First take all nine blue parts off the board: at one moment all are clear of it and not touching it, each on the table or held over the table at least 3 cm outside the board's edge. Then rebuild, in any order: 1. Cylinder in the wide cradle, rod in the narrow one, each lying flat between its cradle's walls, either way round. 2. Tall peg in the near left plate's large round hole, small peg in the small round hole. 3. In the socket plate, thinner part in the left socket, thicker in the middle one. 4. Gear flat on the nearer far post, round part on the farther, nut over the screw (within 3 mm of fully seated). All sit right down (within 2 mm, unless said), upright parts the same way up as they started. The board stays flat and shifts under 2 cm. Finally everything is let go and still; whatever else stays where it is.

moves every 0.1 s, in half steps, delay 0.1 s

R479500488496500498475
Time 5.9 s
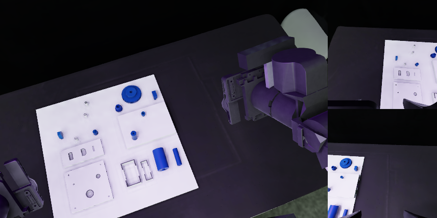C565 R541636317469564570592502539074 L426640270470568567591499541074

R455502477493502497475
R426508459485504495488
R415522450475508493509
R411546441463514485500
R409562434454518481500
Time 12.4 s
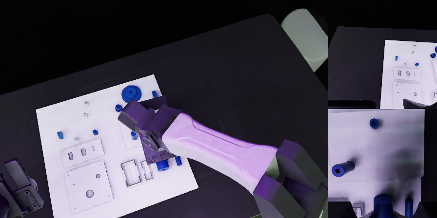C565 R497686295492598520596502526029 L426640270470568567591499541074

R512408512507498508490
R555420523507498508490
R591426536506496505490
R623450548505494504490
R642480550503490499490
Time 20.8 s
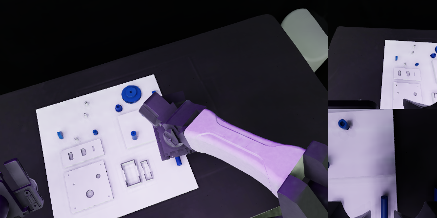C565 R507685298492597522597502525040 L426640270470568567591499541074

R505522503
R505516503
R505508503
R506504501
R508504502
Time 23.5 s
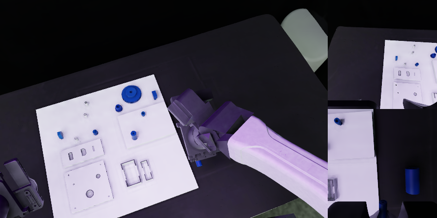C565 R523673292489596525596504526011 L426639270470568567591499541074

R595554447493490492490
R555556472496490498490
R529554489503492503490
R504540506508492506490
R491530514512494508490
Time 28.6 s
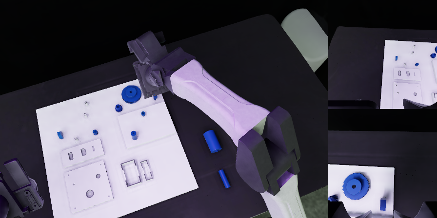C565 R493678345478585547593504537038 L426639270470568567591499541074

R503508497
R502506496
hold
hold
R499494502
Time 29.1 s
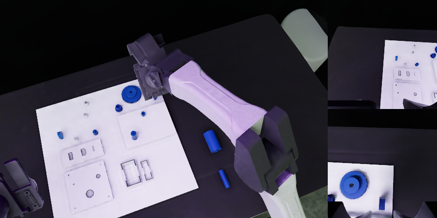C565 R494680345480586546593502537038 L426639270470568567591499541074

R499494502
R498494504
R498494504
R498494504
hold
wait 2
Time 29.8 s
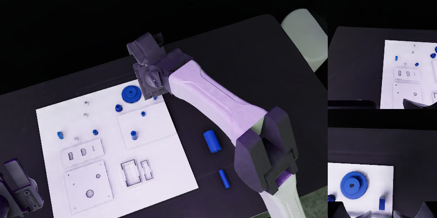C565 R493679345480586547593502537038 L426639270470568567591499541074

R498502508501504503500
R496504518501506503500
R495510520501508503500
R497516516502510501500
R501524507500510500500
R502526505500508500500
R502526505501508503500
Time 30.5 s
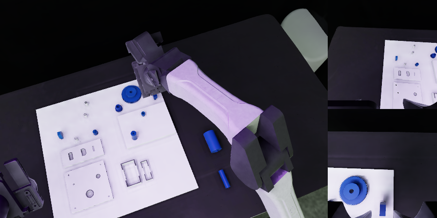C565 R492680347481586548594502535038 L426639270470568567591499541074

R502530505501506503500
R503534503499506502500
R503532503500506500500
R501526503
R502524501
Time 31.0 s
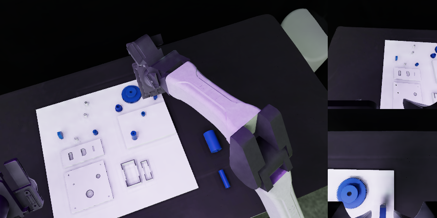C565 R492682348481585549594502534038 L426639270470568567591499541074

R504522500
R504520500
R504520500
R504520500
R503518497
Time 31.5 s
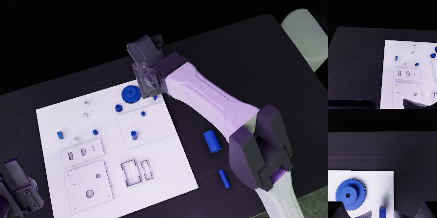C565 R492683348481585549594502533038 L426639270470568567591499541074

R503512499
R500506500
hold
hold
hold
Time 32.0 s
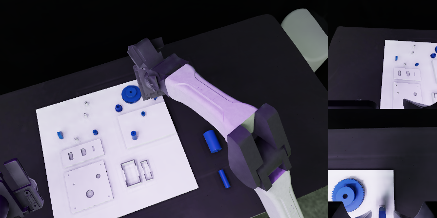C565 R492686348482585549595502532038 L426639270470568567591499541074

hold
hold
R501500498500500500462
R501498498500500500462
R500498500500500500476
R502496501500500500492
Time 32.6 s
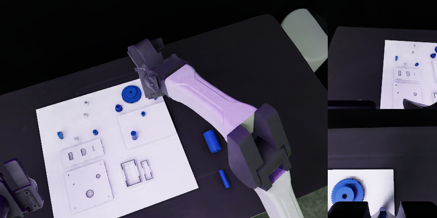C565 R492686348482585549595502532009 L426639270470568567591499541074

R500496500500500500492
R500496500500500500492
R500464500
R499432502501500503492
R498386495506498505492
R495354487509498509492
R496364441506496507492
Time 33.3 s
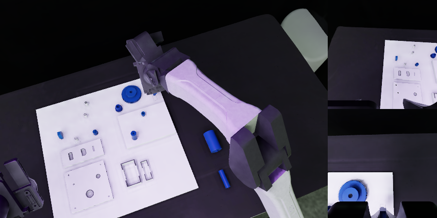C565 R492679348481585550595502532009 L426639270470568567591499541074

R495370405506494507492
R487396362505490504492
R481428337503488503492
R480466334499490502492
R480486343498492504492
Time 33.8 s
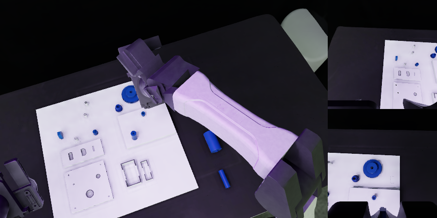C565 R490662326478584549593502538009 L426639270470568567591499541074

R480492354502492505492
R478488357504494506492
R474484356505492509492
R472484357504494511492
R474494356503494508492
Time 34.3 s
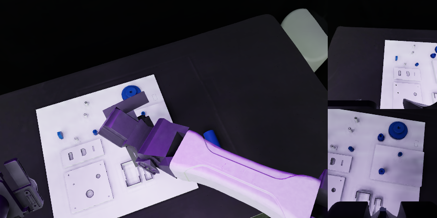C565 R487666292476587544588500547009 L426639270470568567591499541074

R476504357504496506492
R480516358504498506492
R485524361501498507492
R487532386502502510492
R484536411503504512492
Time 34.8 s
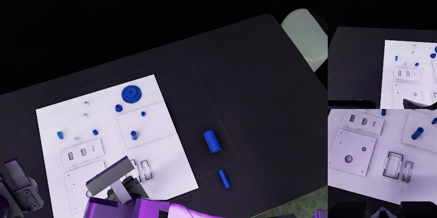C565 R483673260474587541583498556009 L426639270470568567591499541074

R483538446502506514492
R483542470500506513492
R483540490501506512492
R484540497503504508492
R485532500501502507492
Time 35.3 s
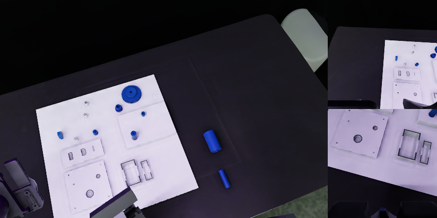C565 R483682250472586542583500555009 L426639270470568567591499541074

R487526499501500507492
R488520497
R488516497
R490510498
R493506497
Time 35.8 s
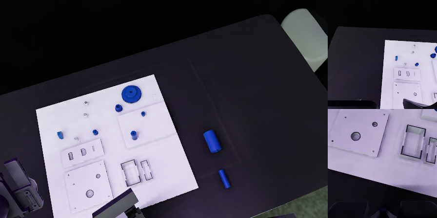C565 R482687250471586542584502555009 L426639270470568567591499541074

R495502497
R497502497
R499504497
R499504497
hold
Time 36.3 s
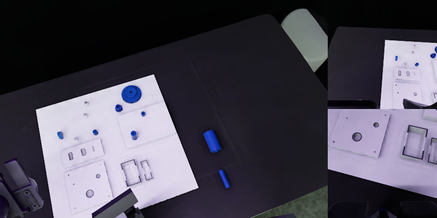C565 R481687250470585543584502555009 L426639270470568567591499541074

hold
hold
hold
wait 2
R500500500500500500520
R500500500500500500520
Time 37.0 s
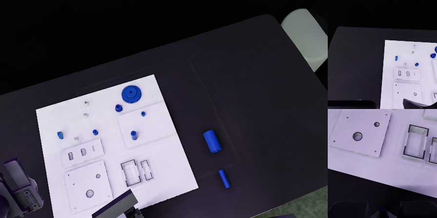C565 R481687250469585543583503555009 L426639270470568567591499541074

R500500500500500500518
hold
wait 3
R500466500
R498432499500500504500
R502392505502502505500 L521500516498504499467
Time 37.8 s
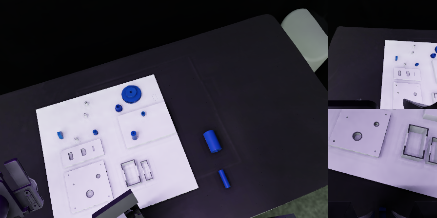C565 R481687250470585543583502555028 L426639270470568567591499541074

R502356510504504511500 L543502535494506499467
R516332523507506514500 L570504559489512499481
R538330537509506513500 L589508574484514497500
R566348557512508508500 L599516581478518496505
R585364573514508504500 L604524581470520497500
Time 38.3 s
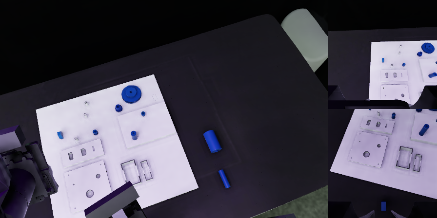C565 R481663252464582545584507554028 L439639281478570568595500530042

R599384590515510500500 L607534583466522497500
R605396597517508501500 L607544578463526498500
R609412601517506501500 L604560570461526498500
R610424604519504502500 L603574563459528499500
R612446605518502499500 L593590552461528498500
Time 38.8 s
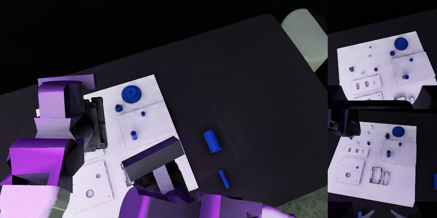C565 R498644271465575556589507545028 L462645302492581558599503510041

R609462601515500496500 L586604542462530496500
R600472604514496498500 L564610523466526497500
R591476604513494501500 L546606515472524498500
R588478605514492504500 L530592503478518499500
R584476603515490507500 L519576502486516498500
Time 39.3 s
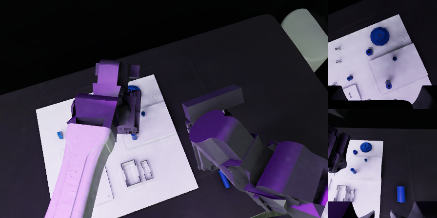C565 R522639295474571565593501536028 L476664311501591542600502495041

R572474593515486507500 L513560501492512498500
R561472581515484507500 L511556501494510499500
R540474561515482507500 L508548502494506499500
R528480548511482505500 L509536504496506498500
R514484535509482504500 L509530504
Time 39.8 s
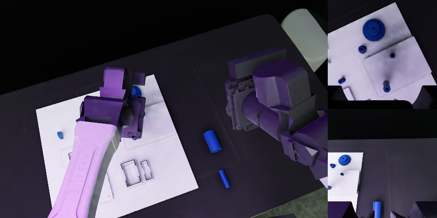C565 R539637313475567570594501533028 L477671311503592538600501491041

R512490527505486503500 L508528502
R503488517505488503500 L507526499496504500500
R498486508505490504500 L505526498496504500500
R496484505505492504500 L505524498
R498484504505494503500 L505520498
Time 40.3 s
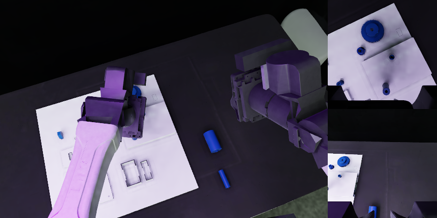C565 R541638317471566569593502537028 L477672312504592538599500489041

R500484504505496503500 L503510499
R500484504505496503500
R501486503 L500496500
R499486502 L500496500
R500488500 L500496500
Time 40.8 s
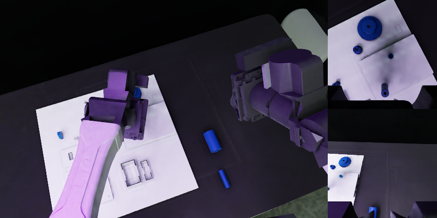C565 R541638317469565569592502539028 L478675311504593536599500488041

R500488500 L500496500
R500488500 L500494500
R500488500 L500496500
R500490500 L500494500
R500492500 L500496500
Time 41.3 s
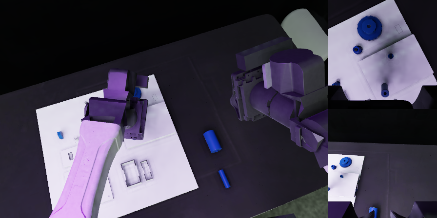C565 R541637317469565569592502540028 L478675311504593536599500488041

L500496500
L500496500
L500496500
L500496500
L502498505
L505500509
L506506511
L508512515
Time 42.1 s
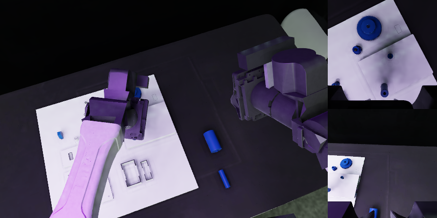C565 R541636317468564570592502540028 L478675311504593537599500488041

L506524516
L504534515
L502538514
L502540510
L502542505
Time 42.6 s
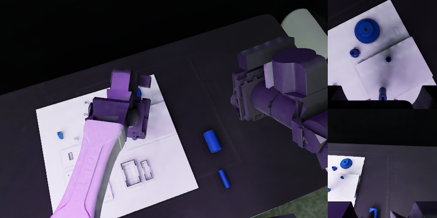C565 R541636317468564570592502540028 L479677313505592538599500487041

L500542504
L500540504
L500540504
L501538503
L501532503
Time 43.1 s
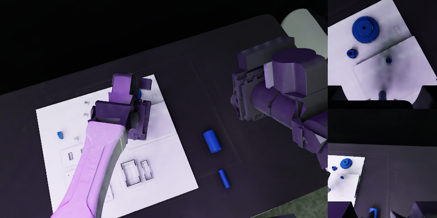C565 R541636317468564570592502540028 L479681313505592538599500487041

L501526503
L499524502
L500524500
L500522500
L499520497
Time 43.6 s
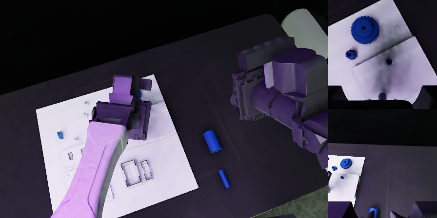C565 R541636317468564570592502540028 L479682314505592538599500487041

L499514497
L500504500
hold
hold
hold
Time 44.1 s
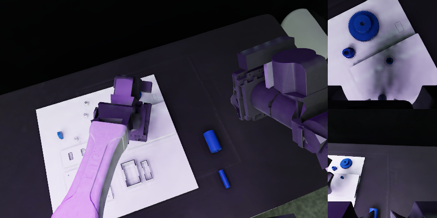C565 R541636317468564570592502540028 L479684313505593536599500488041

L499498502500500500460
L499498502500500500460
L499496502500500500473
L499496502501500498488
L499496502501500498488
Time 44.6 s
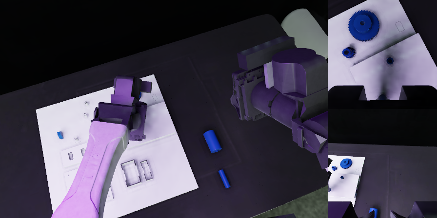C565 R541636317468564570592502540028 L479685313504593536599500488013

L499496502500500500488
L499468502
L499442502
L498408499507500499490
L497388497512498499490
L489398471509498500490
L481400445507496499490
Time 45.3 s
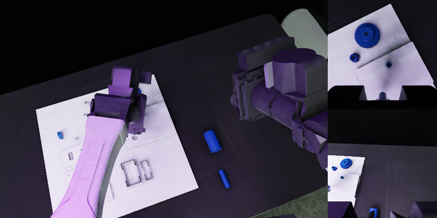C565 R541636317468564570592502539028 L479676316505592538599500488013

L471414416505494498490
L464434397503492499490
L456460389503488499490
L451476396505486498490
L448484390509482500490
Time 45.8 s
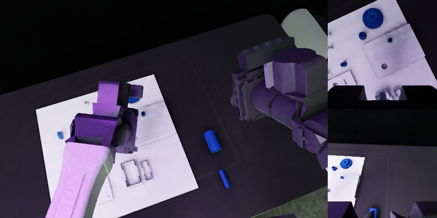C565 R541636317468564570592502539028 L475666298504593537600500491013

L447482387512480499490
L445480382513480500490
L441480380513478500490
L436488376513478501490
L438500372510478502490
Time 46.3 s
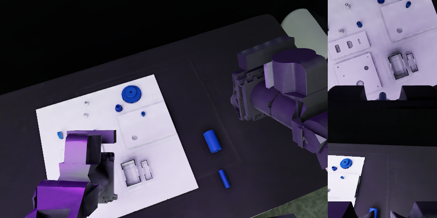C565 R541636317468564570592502539028 L465666272501593538600498503013

L442520374505480503490
L444536377503482503490
L455554398498486504490
L464562417497492503490
L475562449
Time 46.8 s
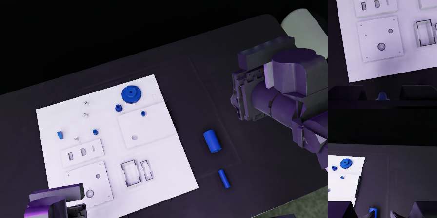C565 R541636317468564570592502539028 L454672246495593536598499518013

L483556470501500503490
L492544490505502503490
L495534502510502502490
L495526506510504502490
L496524505510504502490
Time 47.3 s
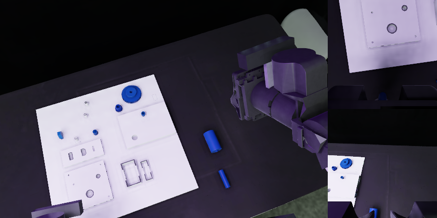C565 R541636317468564570592502539028 L452682240493594533598500521013

L496520505508504502490
L497518501505504503490
L498512499
L499510497
L498510495
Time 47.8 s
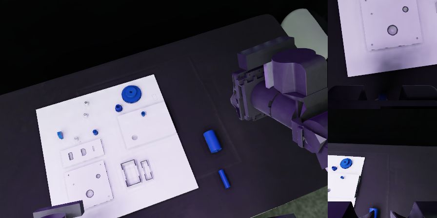C565 R541636317468564570592502539028 L451685241493593536598500521013

L499510493
L498510490
L500508491
L499506493
hold
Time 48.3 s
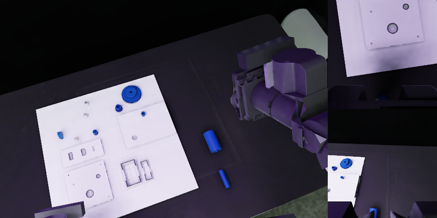C565 R541636317468564570592502539028 L451686241493593535598500520013

hold
hold
hold
hold
hold
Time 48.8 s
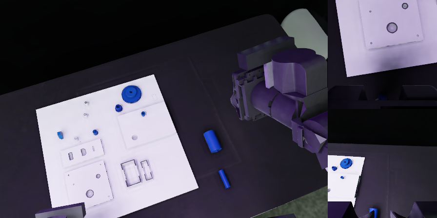C565 R541636317468564570592502539028 L451686240493593536598500519013

hold
L500500500500498500519
L500500500500498500519
L500500500501498498518
hold
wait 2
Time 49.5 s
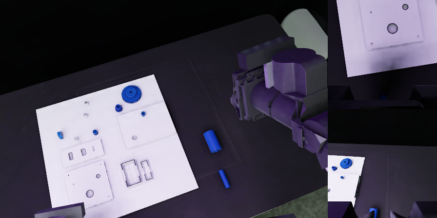C565 R541636317468564570592502539028 L451686241493593536598500519031

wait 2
L501472498
L500446500
L501428503
L503422508
L513438524498504499500
L524452538496506500500
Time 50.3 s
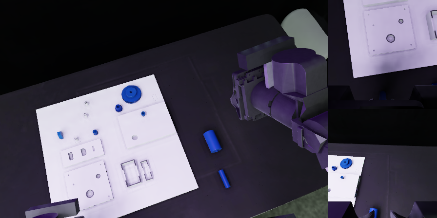C565 R541636317468564570592502539028 L451676243492591540598500519031

L541468578496508498500
L550480611500510500500
L552488634506510501507
L550490649513510501507
L549488660518510504505
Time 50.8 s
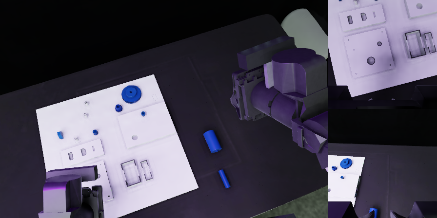C565 R541636317468564570592502539028 L460672260499592539599497510036

L550488664521512503500
L553488666521514503500
L553490661521516503500
L556492660519516502500
L557494658518518504500
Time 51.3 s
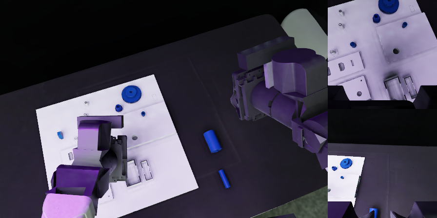C565 R541636317468564570592502539028 L470672291503588548600497500039

L556496650516518503500
L554500640514518504500
L549508618509516504500
L545516602505514504500
L534532564498512504500
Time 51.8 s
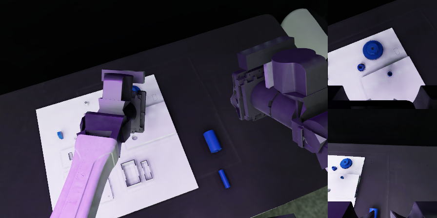C565 R541636317468564570592502539028 L480670322507581558600498491039

L526546539494510504500
L517552510489508504500
L514550502491506505500
L512536499494506504500
L512526499497506503500
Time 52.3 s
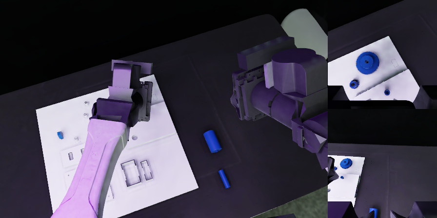C565 R541636317468564570592502539028 L482675329508581558599498489039

L512524499497506503500
L512524499497506503500
L511524496495504502500
L510524498495504502500
L510524498495504502500
